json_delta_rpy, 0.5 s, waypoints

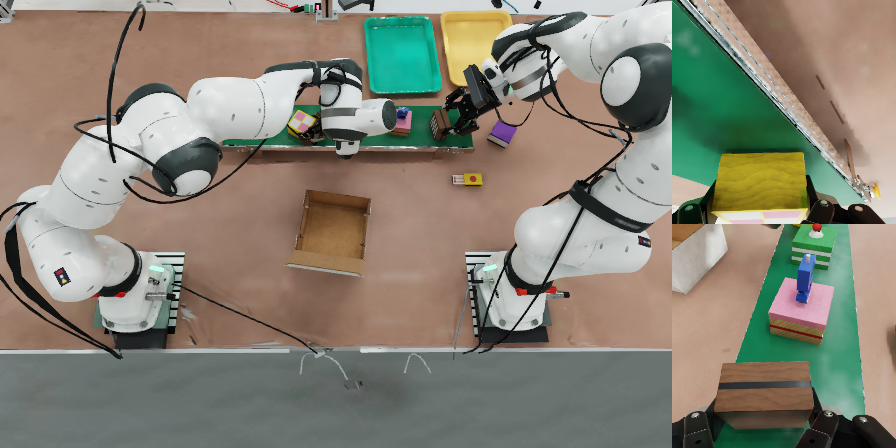R 446 -354 112, -12 70 -71, 99 16 0, 67. L 441 60 102, 36 61 -71, -86 50 0, 67. Camera -224 -12 1124, 33 -2 -95, -1 -100 1

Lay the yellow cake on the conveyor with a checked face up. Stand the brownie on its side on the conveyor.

{"right": {"position": {"x": -0.5, "y": -1.8, "z": 3.1}, "rotation": {"roll": 0.0, "pitch": 0.0, "yaw": -0.1}, "grip": 0.98}, "left": {"position": {"x": 0.4, "y": -1.3, "z": 2.7}, "rotation": {"roll": 0.0, "pitch": 0.0, "yaw": 0.1}, "grip": 0.90}}
